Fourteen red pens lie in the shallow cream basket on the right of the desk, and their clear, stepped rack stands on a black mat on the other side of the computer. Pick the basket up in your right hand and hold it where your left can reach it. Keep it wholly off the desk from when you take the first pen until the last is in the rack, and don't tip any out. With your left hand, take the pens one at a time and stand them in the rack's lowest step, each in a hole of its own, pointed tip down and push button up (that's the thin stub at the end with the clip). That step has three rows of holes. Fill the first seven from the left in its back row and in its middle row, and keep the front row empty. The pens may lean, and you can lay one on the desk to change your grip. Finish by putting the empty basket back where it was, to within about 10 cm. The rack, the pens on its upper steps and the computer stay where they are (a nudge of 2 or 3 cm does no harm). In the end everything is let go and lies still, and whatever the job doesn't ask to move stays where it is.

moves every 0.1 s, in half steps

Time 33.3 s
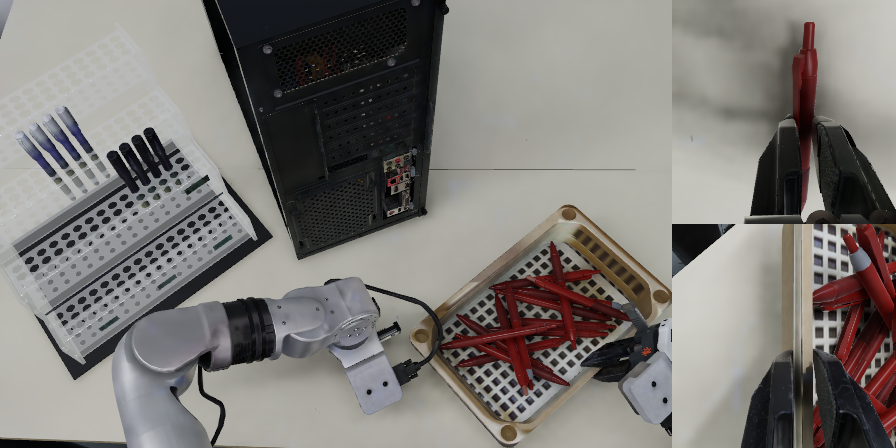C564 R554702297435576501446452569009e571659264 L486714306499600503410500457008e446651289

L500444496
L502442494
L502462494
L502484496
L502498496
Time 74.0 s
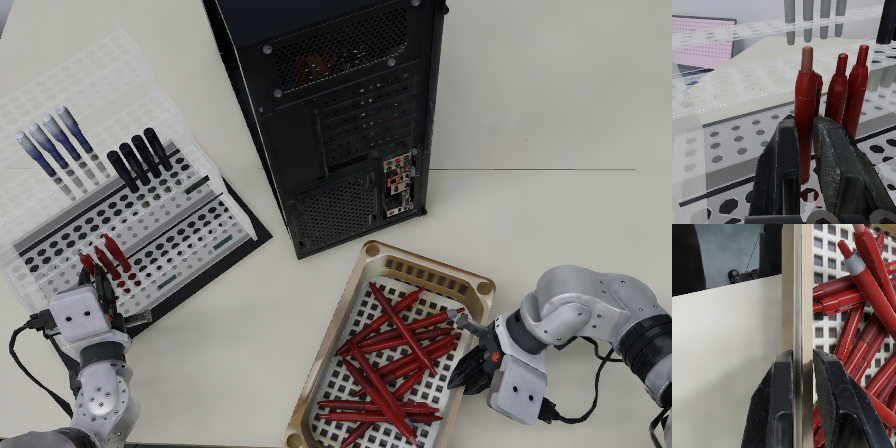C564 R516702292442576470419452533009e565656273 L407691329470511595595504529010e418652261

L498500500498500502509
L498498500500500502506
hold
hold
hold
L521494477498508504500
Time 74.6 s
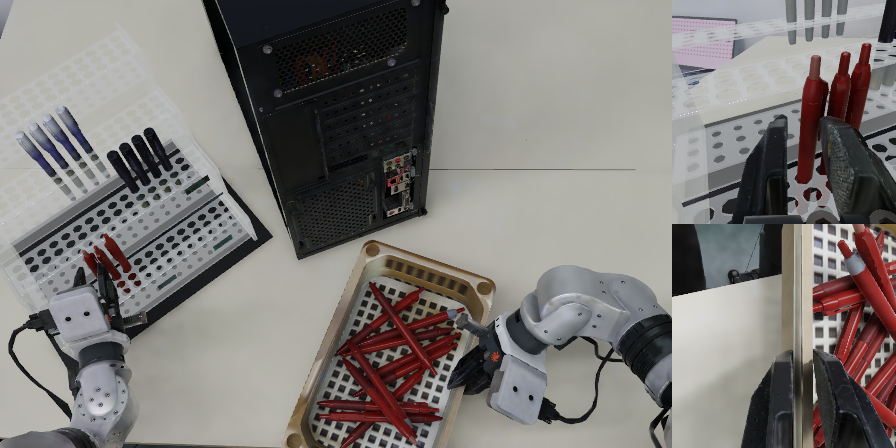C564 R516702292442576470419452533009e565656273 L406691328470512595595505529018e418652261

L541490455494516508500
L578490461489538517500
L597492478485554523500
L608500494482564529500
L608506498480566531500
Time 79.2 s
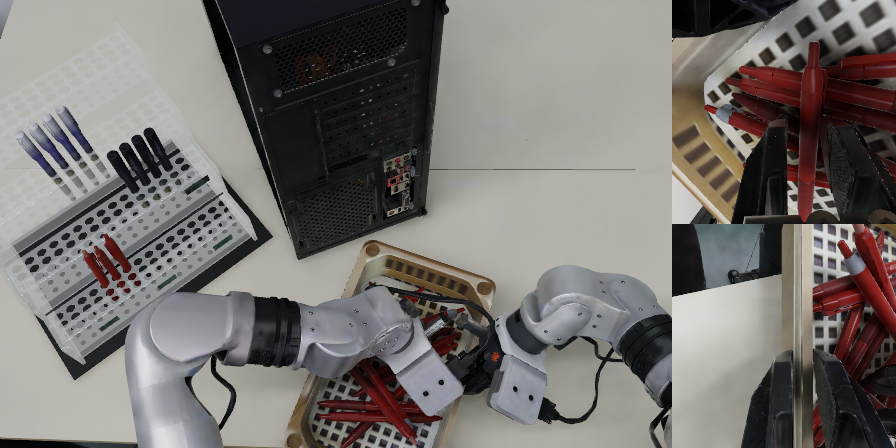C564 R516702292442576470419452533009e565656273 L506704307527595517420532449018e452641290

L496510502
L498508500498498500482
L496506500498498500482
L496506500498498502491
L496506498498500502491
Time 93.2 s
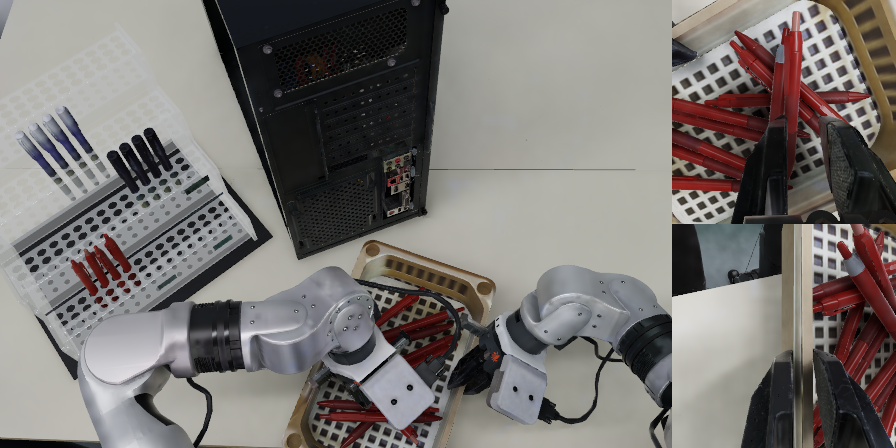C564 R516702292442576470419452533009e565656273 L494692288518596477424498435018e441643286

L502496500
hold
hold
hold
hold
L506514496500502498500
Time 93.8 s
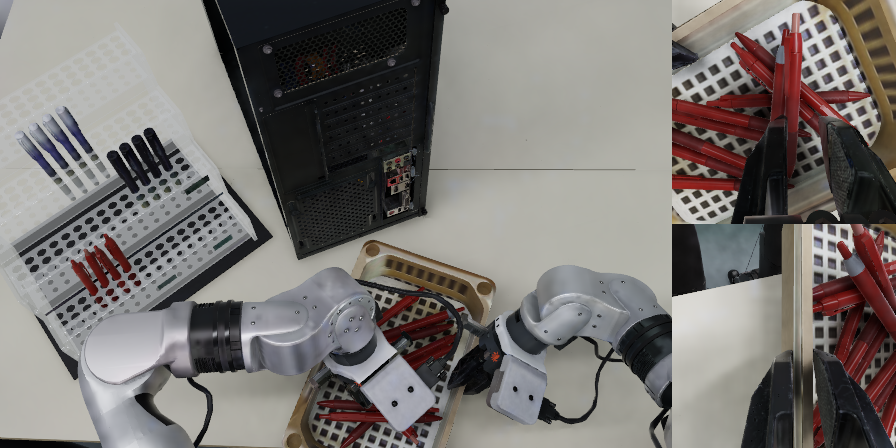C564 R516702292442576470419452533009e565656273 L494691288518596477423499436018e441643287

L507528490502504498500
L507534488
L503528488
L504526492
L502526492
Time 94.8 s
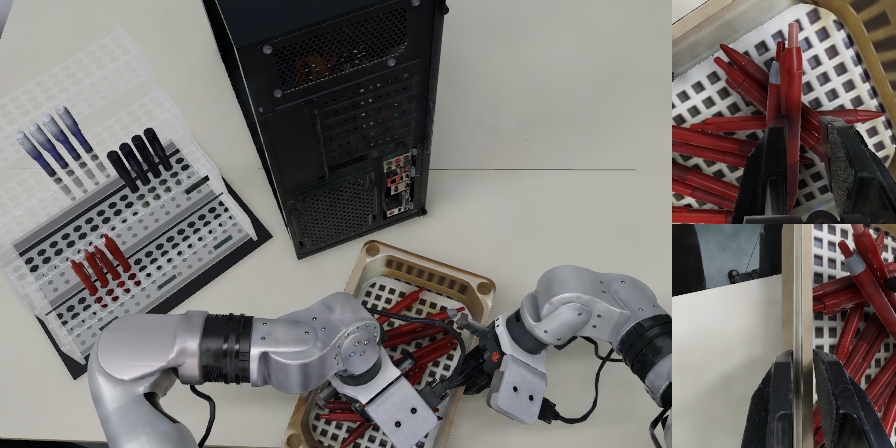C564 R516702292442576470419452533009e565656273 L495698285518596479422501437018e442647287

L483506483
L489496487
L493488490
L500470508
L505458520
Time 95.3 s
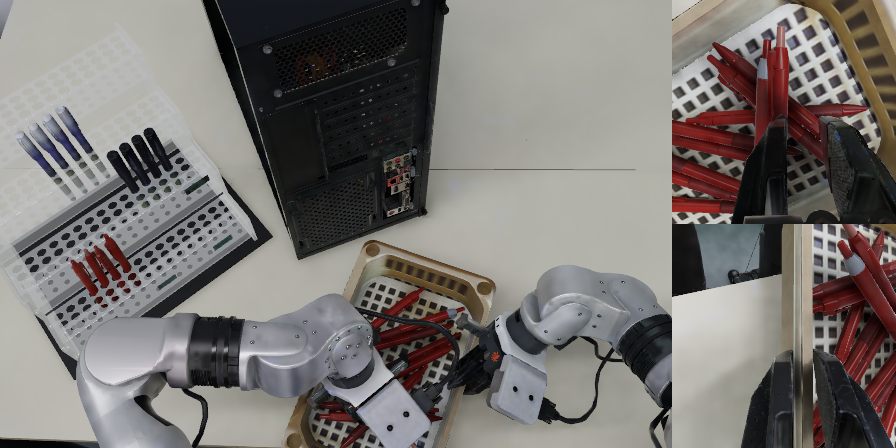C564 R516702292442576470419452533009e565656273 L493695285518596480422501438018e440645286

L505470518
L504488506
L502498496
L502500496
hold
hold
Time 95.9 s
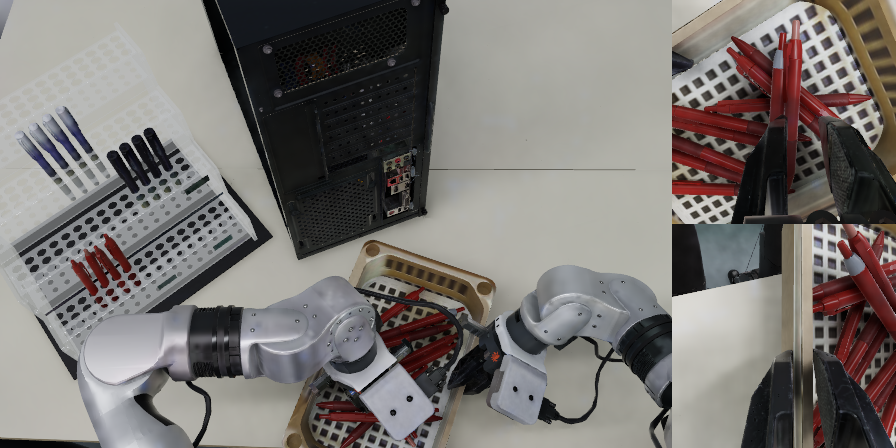C564 R516702292442576470419452533009e565656273 L494692287518596479422501437018e441644286

hold
hold
hold
hold
L508512496500504502500
L517524491502506502500
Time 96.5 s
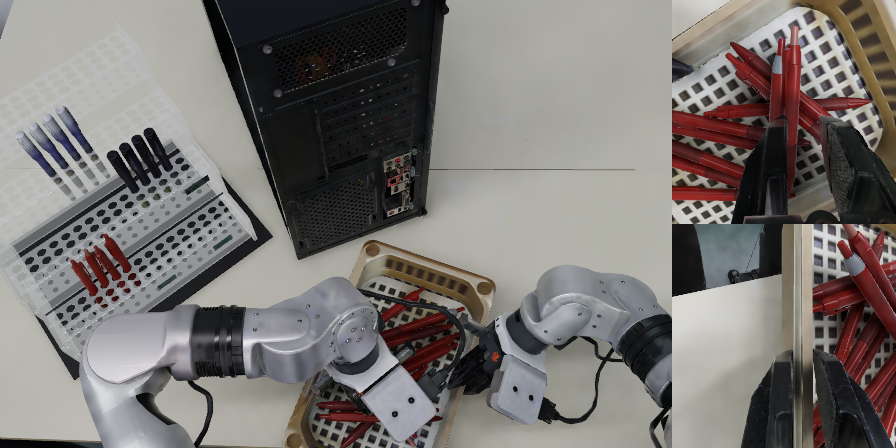C564 R516702292442576470419452533009e565656273 L494693286518596478422500438018e441644287

L514524493
L508520500502500502500
L506518498502502504500
L506522498
L502524500
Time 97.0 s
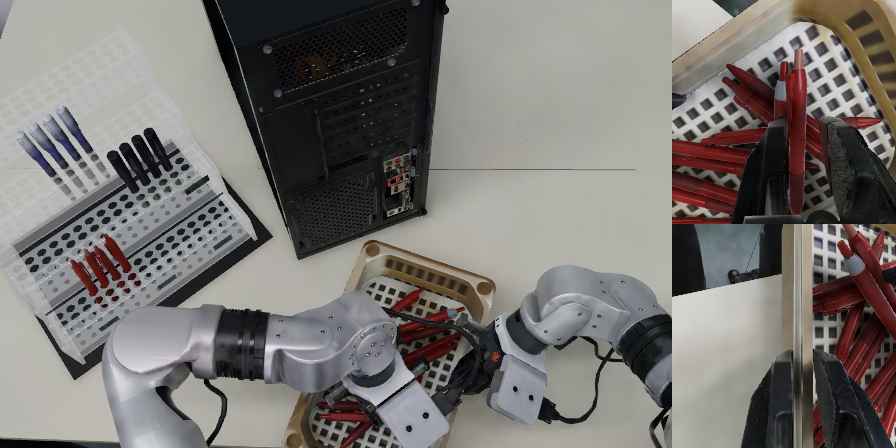C564 R516702292442576470419452533009e565656273 L497697283515596477419498441018e445646289

L500518502
L500512502
L500510502
L498508500
L496506500
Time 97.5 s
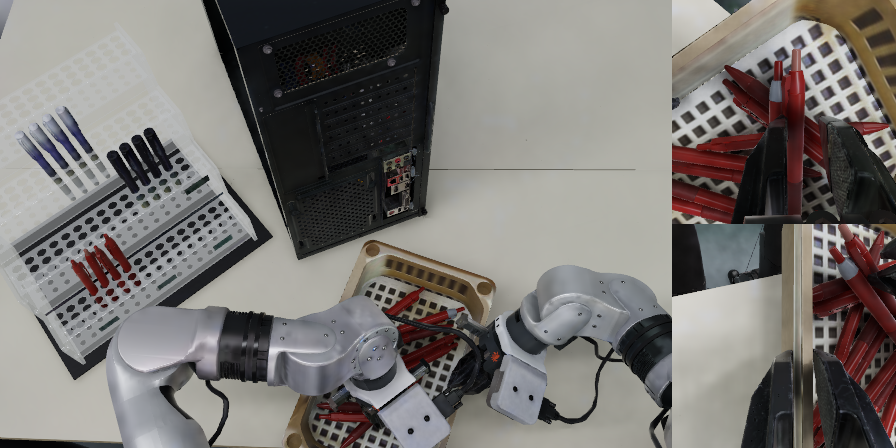C564 R516702292442576470419452533009e565656273 L498699283515596477419498441018e446647289

L492504498
L488504497
L486504493
L488504493
L492504494
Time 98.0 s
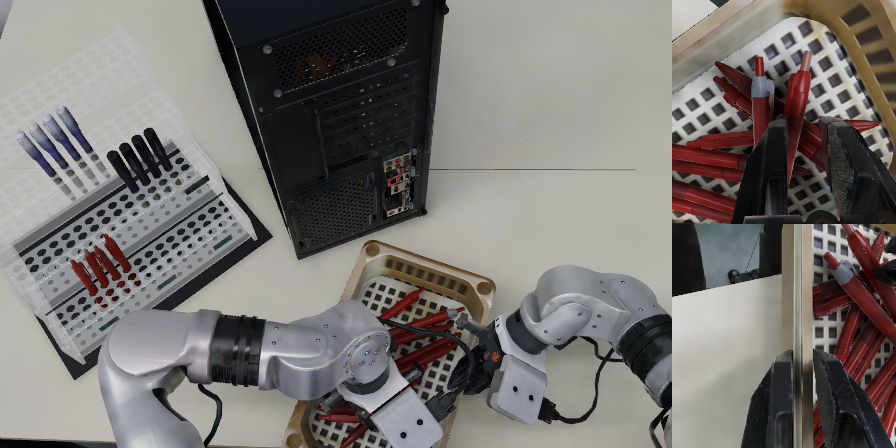C564 R516702292442576470419452533009e565656273 L496699283515596478420499440018e444647288

L496504496
L496504498
L496504500
L496504500
L498504500
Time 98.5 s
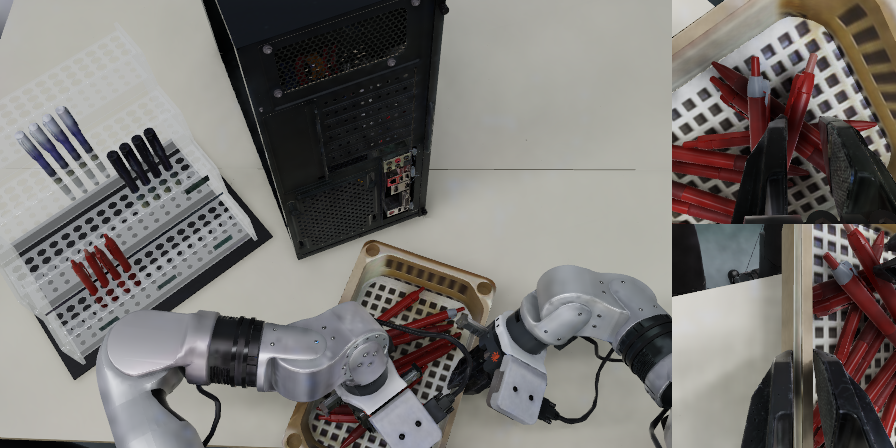C564 R516702292442576470419452533009e565656273 L495699282515596478420498440018e444647288

hold
hold
hold
hold
hold
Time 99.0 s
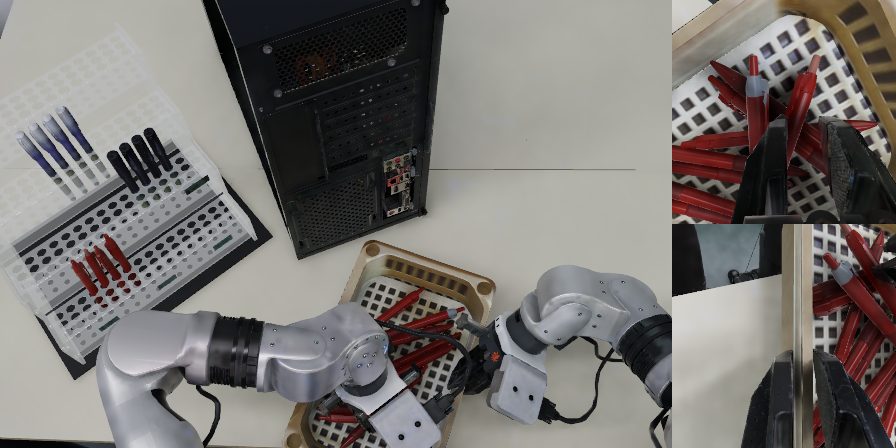C564 R516702292442576470419452533009e565656273 L495700282515596478420499440018e444647288

hold
L498496508511510509500
L497492516523522519500
L493492522529528524500
L489496523530528526500
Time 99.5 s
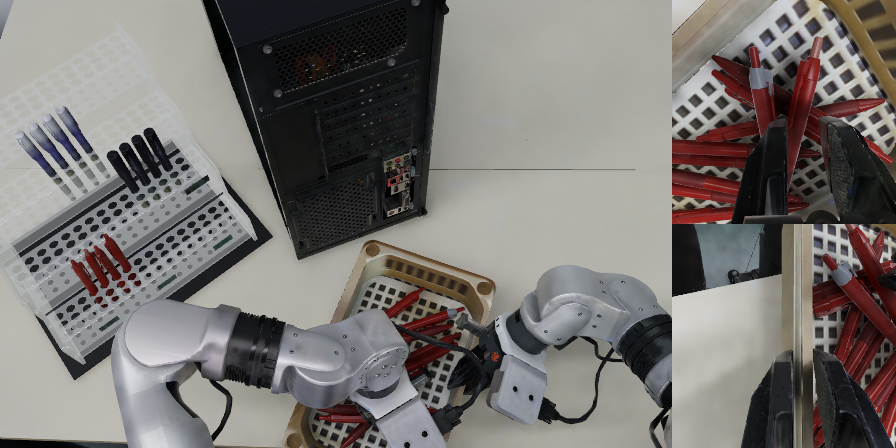C564 R516702292442576470419452533009e565656273 L495699285503599489413498451018e449643290

L491498523525526525500
L493496520525524523500
L493498518521518519500
L493498518519516515500e530468496
L495500512513510511500e522472497
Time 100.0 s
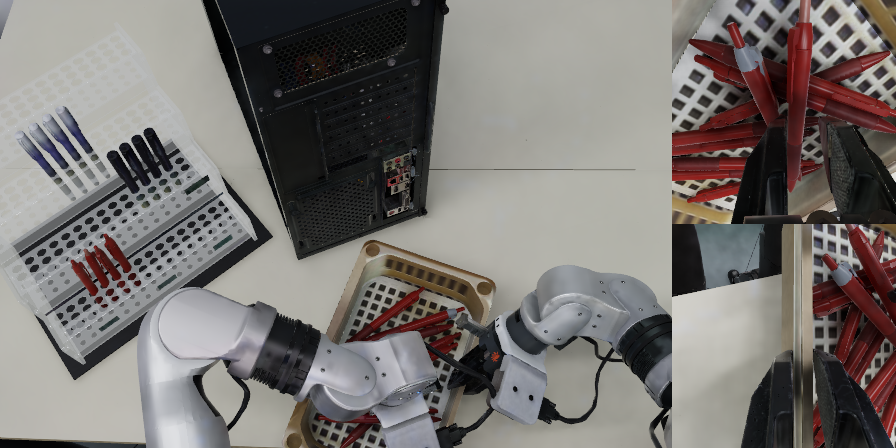C564 R516702292442576470419452533009e565656273 L494698289488599507406492466018e456638290

L494502506507506510500
L494516502
L494524506
L496524506
L496518506
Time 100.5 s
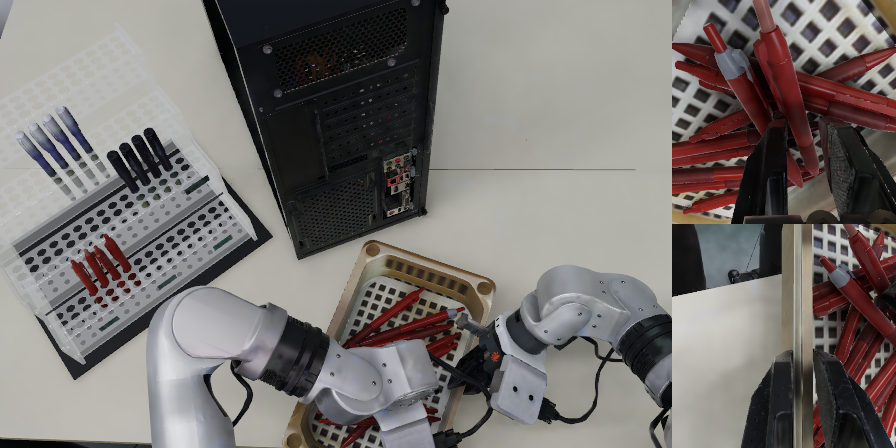C564 R516702292442576470419452533009e565656273 L493702289485599509406489468018e458637290

L498510506
L498506504
L500502504502500500482
L500502502502500500482
L500502502500500500490
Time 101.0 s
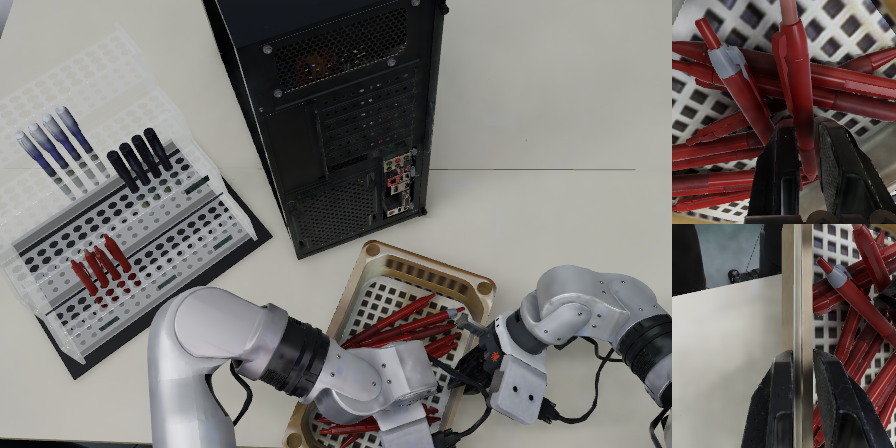C564 R516702292442576470419452533009e565656273 L493703289485599509406489468010e459638291

L500500502500500500491
L500500500500500500491
L500492500
L500484500
L502466498
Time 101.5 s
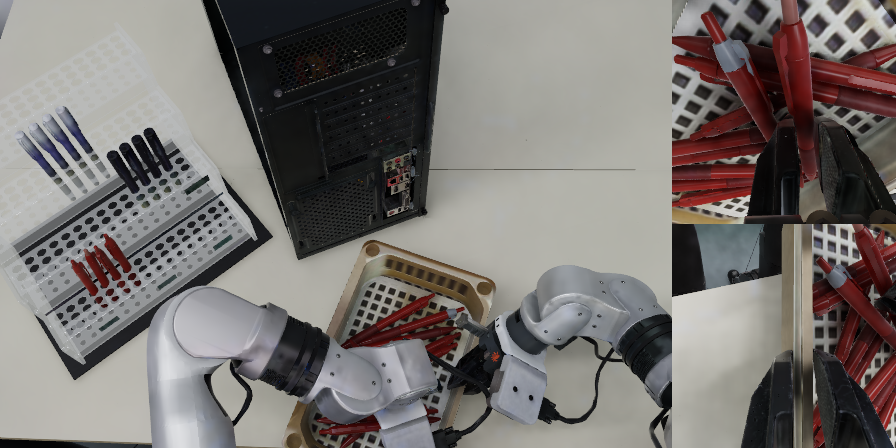C564 R516702292442576470419451533009e565656273 L493701290486598510406490467010e458637290

L502454496
L504444494
L504438492e495450482
L504458494e497462486
L500480494
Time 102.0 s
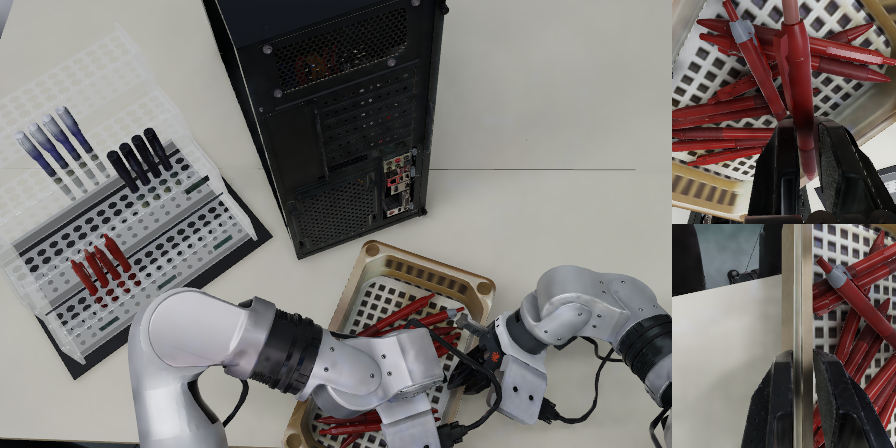C564 R516702292442576470419451533009e565656273 L494691289486598511406490468010e457630288

L500498496
hold
hold
hold
hold
hold
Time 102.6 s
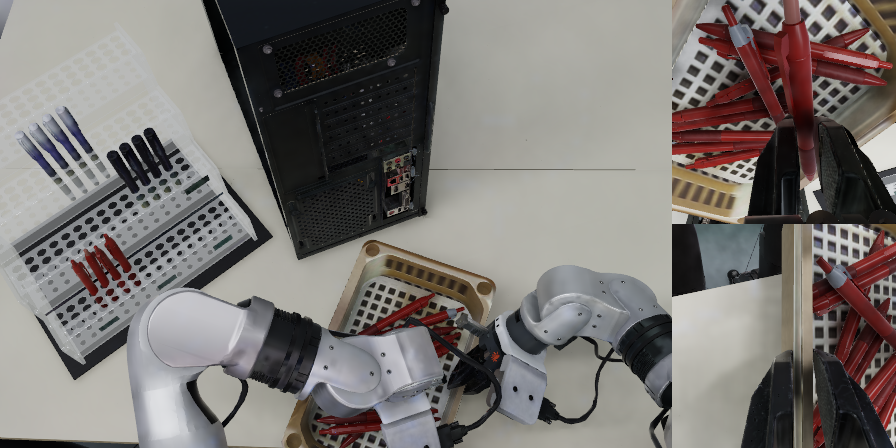C564 R516702292442576470419451533009e565656273 L494691289486598510406489468010e457630288

hold
hold
L499494510504488492491
L499490518505474482491
L494484530510458471491
L492484535510448465491
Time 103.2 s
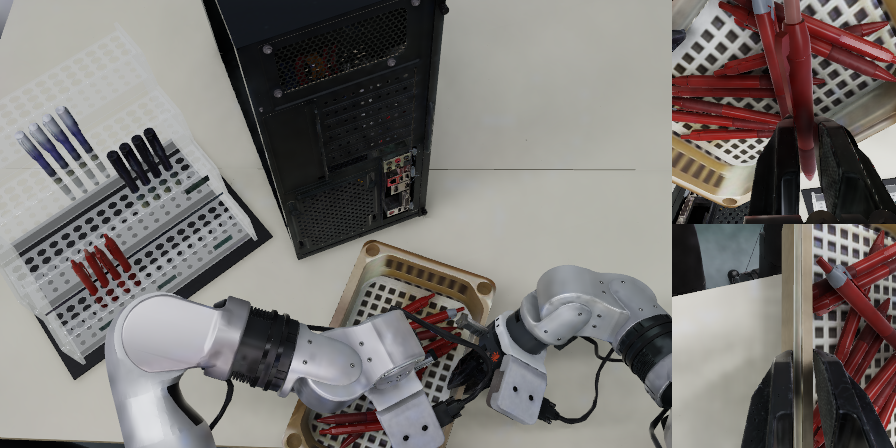C564 R516702292442576470419452533009e565656273 L493689293496599512413502451010e451630286

L486482541512442459491
L485482543514440457491
L483484545515442455491
L483484545515444455491
L479486547517444453491
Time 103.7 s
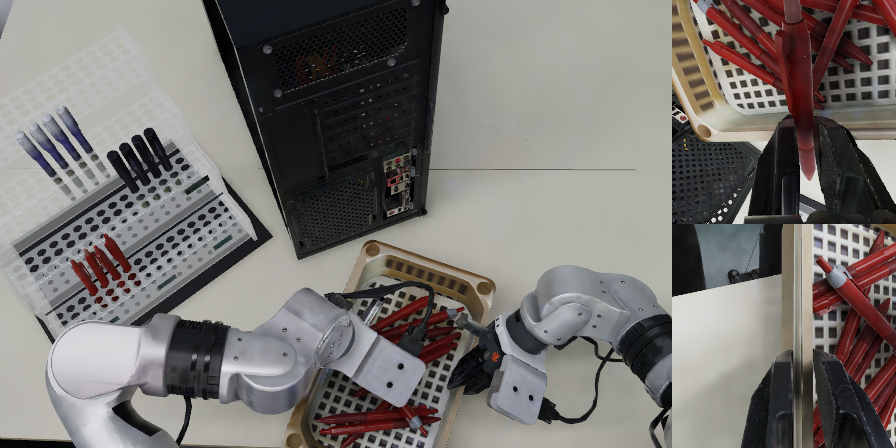C564 R516702292442576470419452533009e565656273 L488686303521595525450532419009e438635282

L479486549519446451491
L473486552519446451491
L469484552521448451491
L461484552523448449491
L455482551523448449491
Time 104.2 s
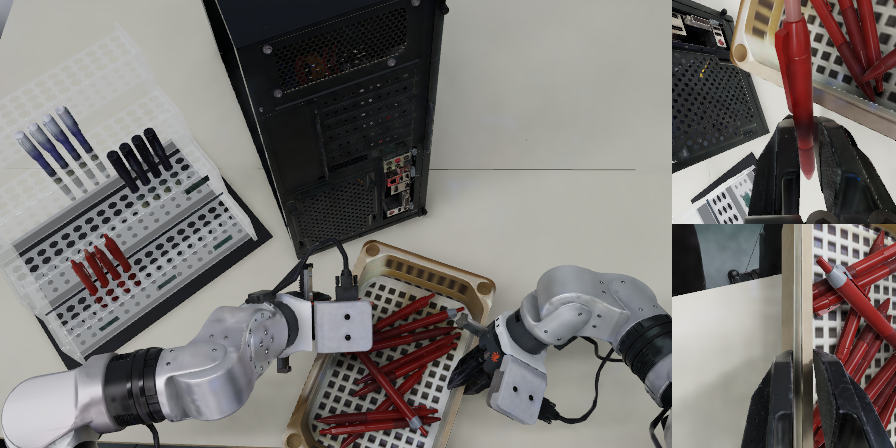C564 R516702292442576470419452533009e565656273 L479686314536579549505551414009e425645273

L449478549525450448491
L447474547527450446491
L438472542527450446491
L436470538529452444491
L430464530533454444491
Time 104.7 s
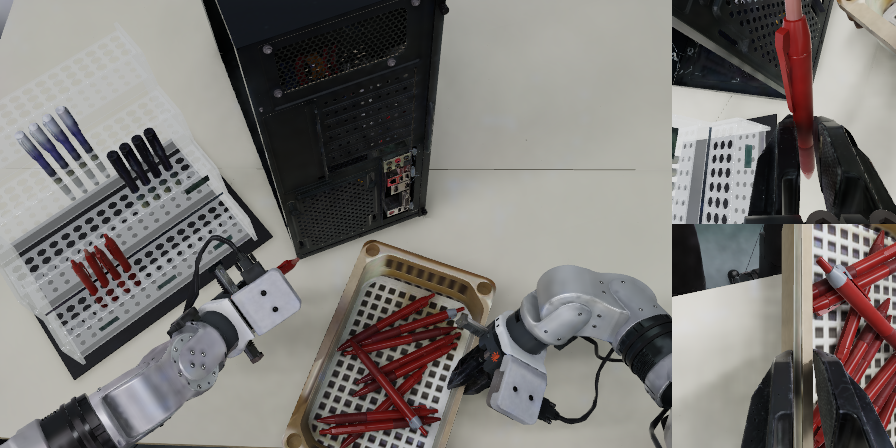C564 R516702292442576470419452533009e565656273 L462685322534556575558550436009e417645256

L423464523535452444491
L410464507535450446491
L402468498533448446491
L389472485533446450491
L382476477533444452491
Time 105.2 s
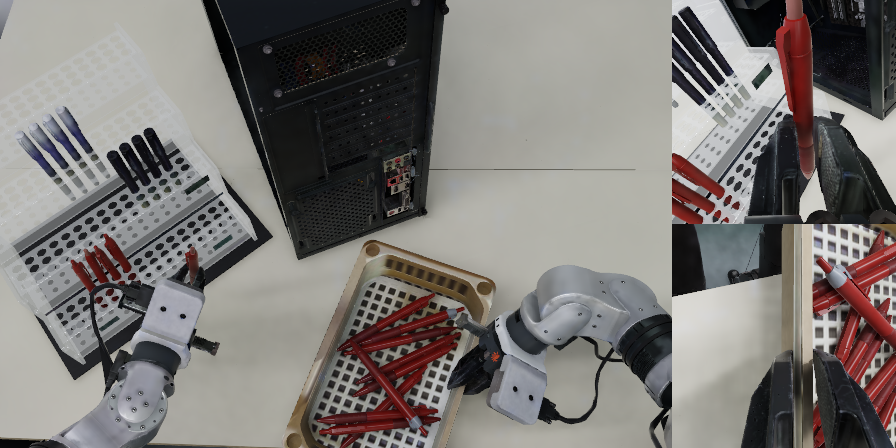C564 R516702292442576470419452533009e565656273 L440680323514525596592532478009e417638249

L374480463531444454491
L369480458531444454491
L363486454533446456491
L359490456536448458491
L375504485526462470491
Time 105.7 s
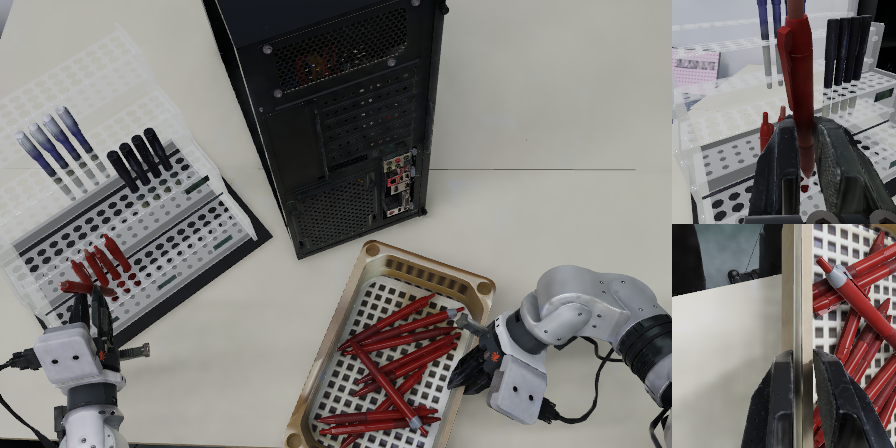C564 R516702292442576470419452533009e565656273 L412676316478501598598500522009e416643248

L393512512515474483491
L433514516504486494491
L464510504498492498491
L490508497
L496508496
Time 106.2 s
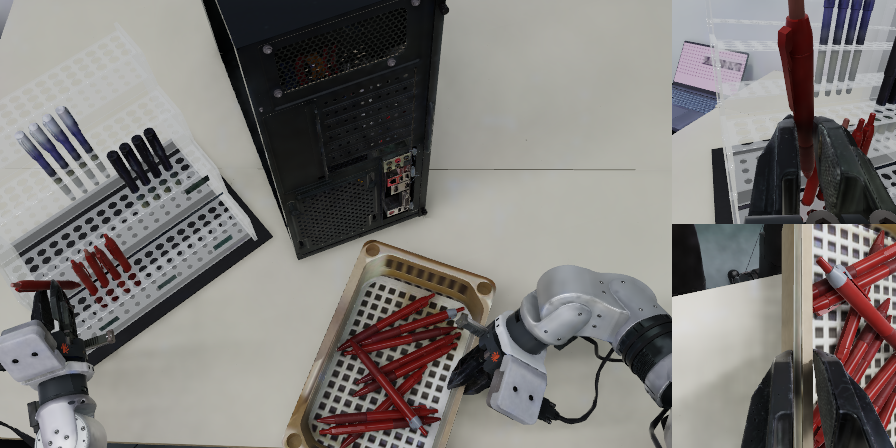C564 R516702292442576470419452533009e565656273 L401677318470498595595493530009e415648248

L498506496
L500506496
L500506496
L500504496
hold
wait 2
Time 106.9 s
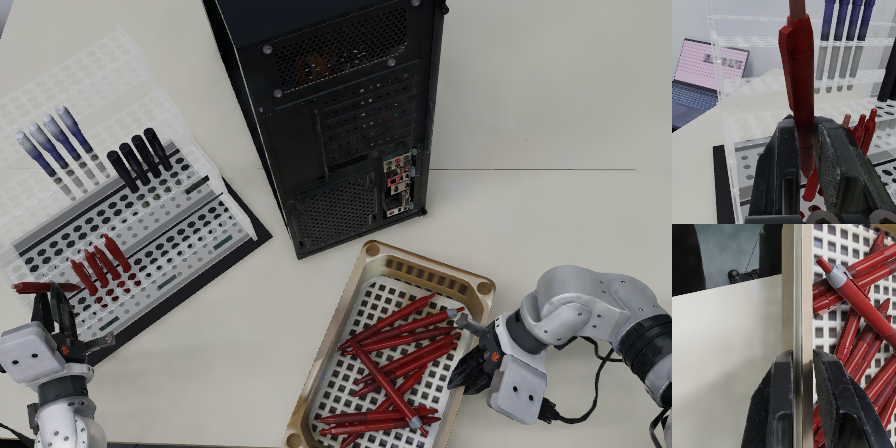C564 R516702292442576470419452533009e565656273 L401678317470499595595493530009e415649248

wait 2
L500502498512500505491
L502502498523498513491
L506500496531500518491
L508494496531500520491
L506490496533500520492
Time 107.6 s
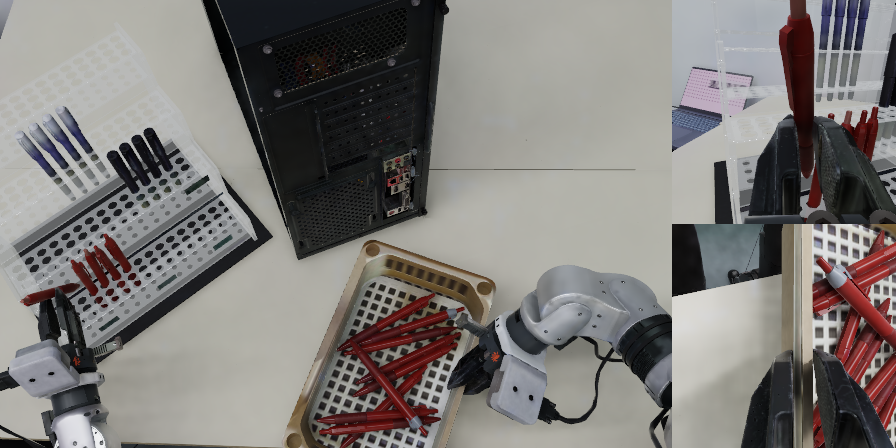C564 R516702292442576470419452533009e565656273 L401680317469481593595496531009e415659249

L508492498533500520492
L500490504525500515492
L497486510515502509492e508530494
L493488514504500504492e503514490
L487492517
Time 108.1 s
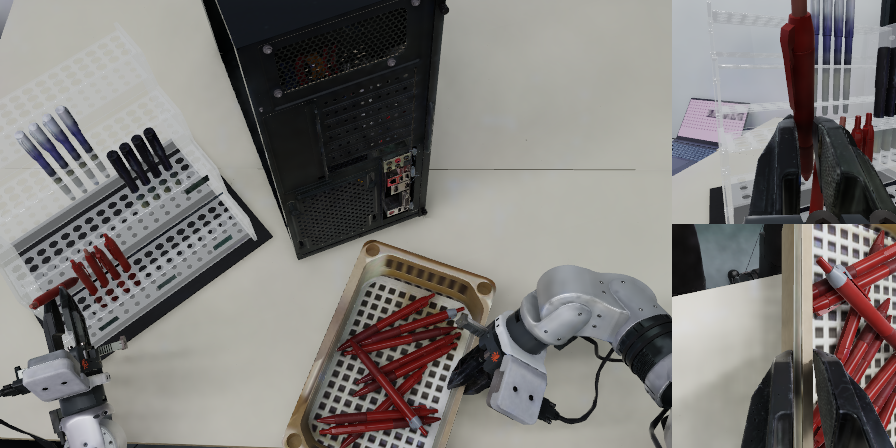C564 R516702292442576470419452533009e565656273 L402680318473468591596500529009e418668249

L489492523
L491496515
L491504511502498498492
L490510509500498496492
L490510509
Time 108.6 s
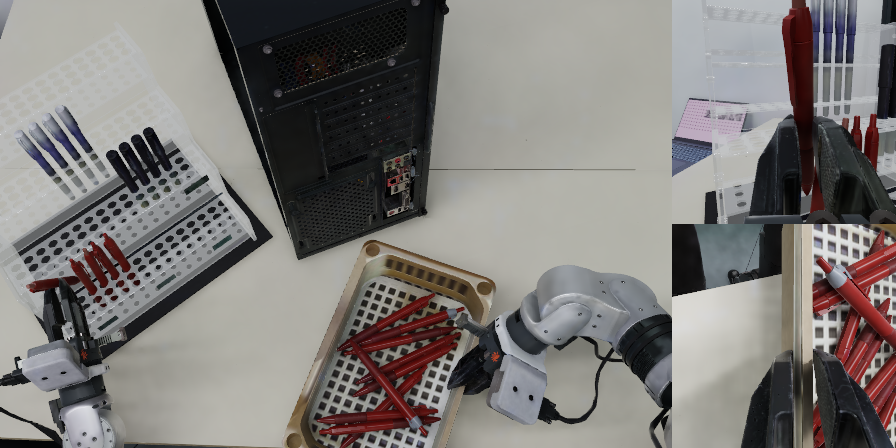C564 R516702292442576470419452533009e565656273 L401681320473468591596500528009e419670249

L492510508
L494512506500500496492
L494512506e510522495
L492510506e510522495
L494514506
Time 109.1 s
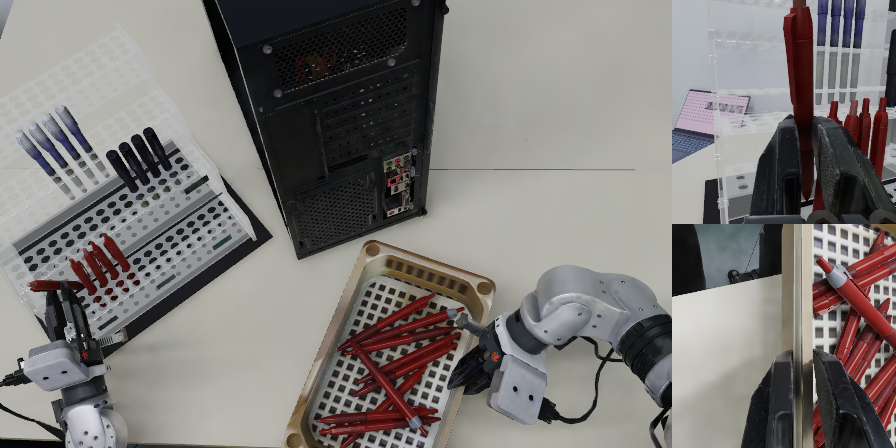C564 R516702292442576470419452533009e565656273 L400684321472470591596498529009e420674249

L498508506
L500510504
L500510502
L500516502498498496492
L500518502
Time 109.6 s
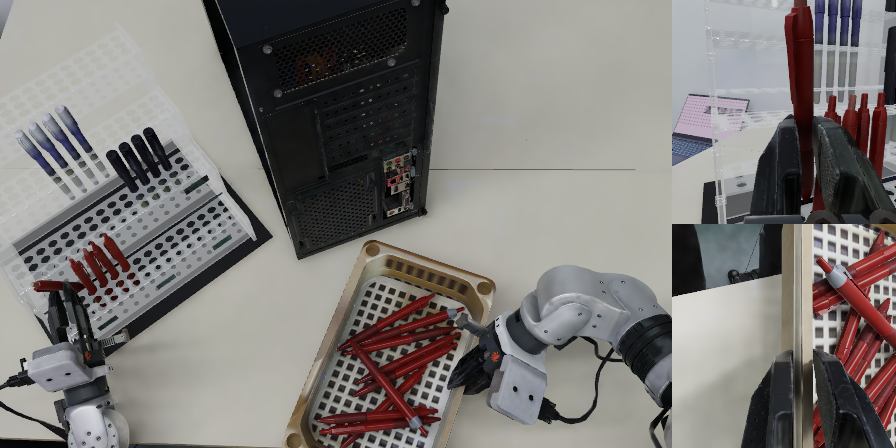C564 R516702292442576470419452533009e565656273 L400685321473468591596499529008e422676249

L500524502
L502530504496500496492
L500532504494500496492
L500530504492500496492
L500500500500500500492
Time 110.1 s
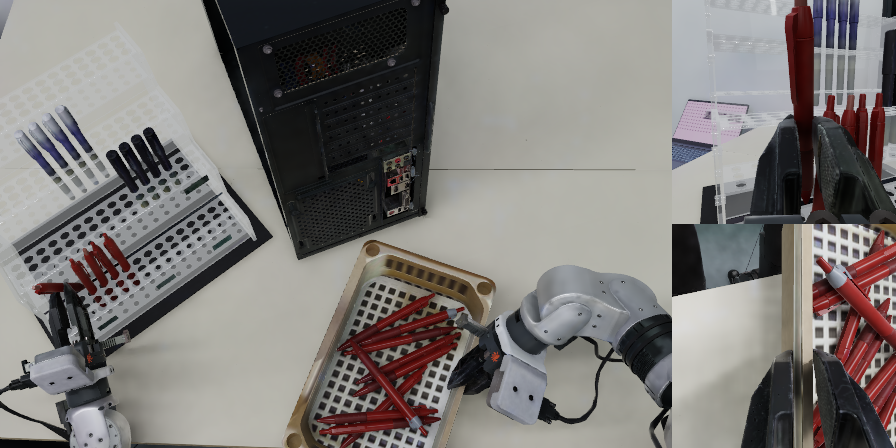C564 R516702292442576470419452533009e565656273 L401685320473465590596499528008e423678250

hold
hold
L498504500
L498496500
L498486498
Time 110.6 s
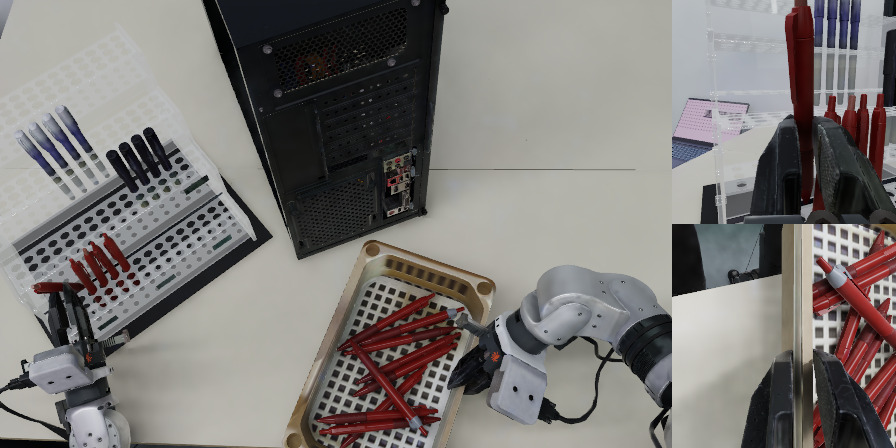C564 R516702292442576470419452533009e565656273 L400685320473466590596499529008e423677249

L504484494
L512486491
L517490491
L514490493
L510492497
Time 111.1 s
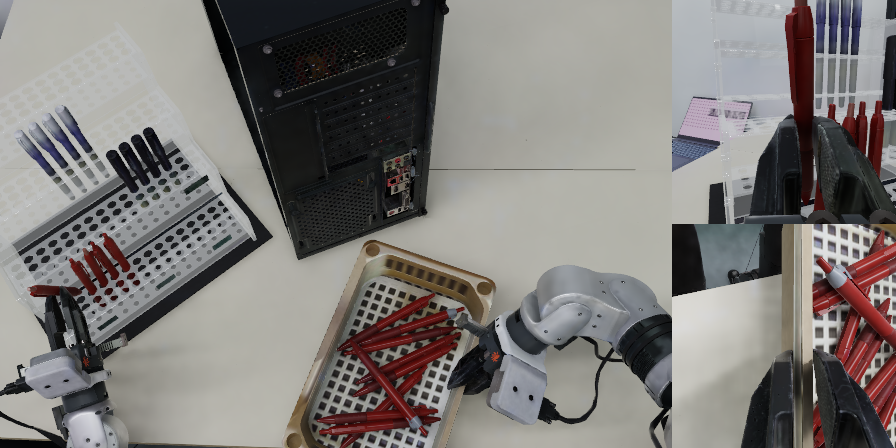C564 R516702292442576470419452533009e565656273 L401683319472467590595499530008e420674248

L506494500e502506494
L506494500
L504494502
L506492504
L502496502
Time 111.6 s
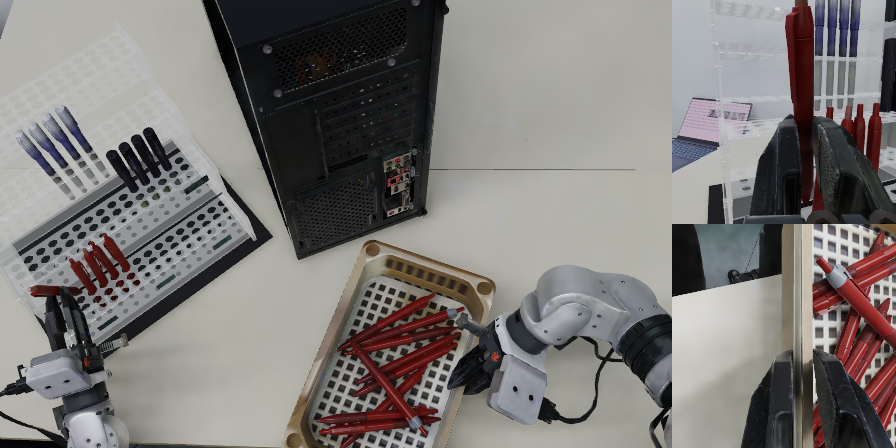C564 R516702292442576470419452533009e565656273 L401683318472467590596499530008e420674247

hold
hold
hold
hold
hold
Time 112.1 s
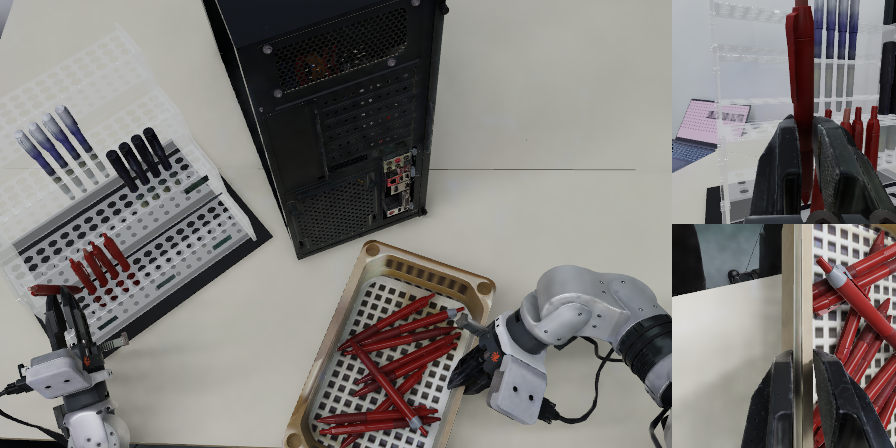C564 R516702292442576470419452533009e565656273 L401683319472466590596498529008e420675247

hold
L498502504
L494504508498500500492
L489506513496500498492
L485504513
L485506513
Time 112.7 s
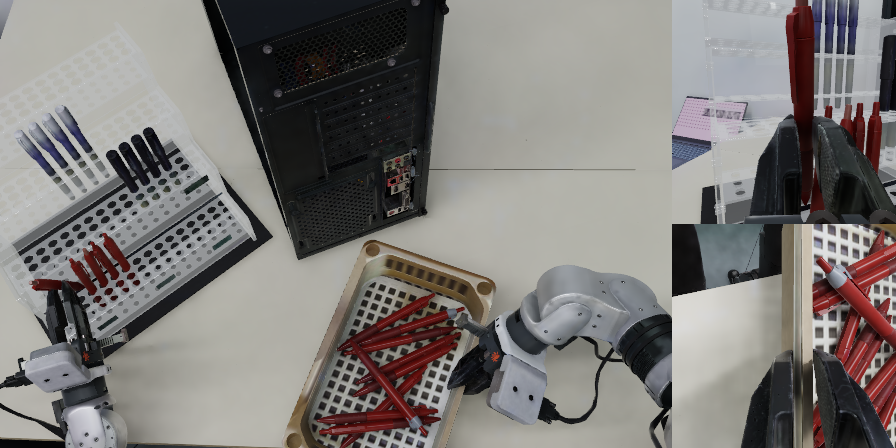C564 R516702292442576470419452533009e565656273 L401683321473467591596498528008e421675248

L487508513
L486508509
L488510505498498498492
L488514503
L492514502
